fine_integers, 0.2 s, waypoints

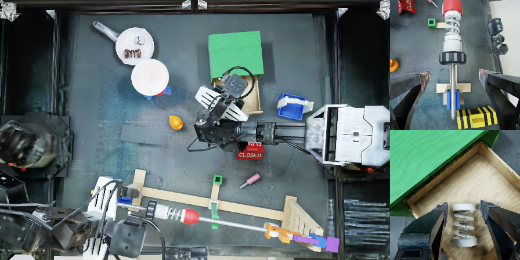R 158 -113 29, 57 -40 -72, -58 -82 0, 39. L -144 116 254, -9 -47 -88, -98 17 1, 63. Camera -9 -22 846, 7 2 -100, 1 -100 -2
15819,-11333,2882,25975,-8257,10456,3902,-14380,11566,25382,17512,-20795,4350,6300

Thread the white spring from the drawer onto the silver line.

15897,-11348,2915,25945,-8328,10480,3908,-14255,11078,25652,17570,-20696,4499,6340
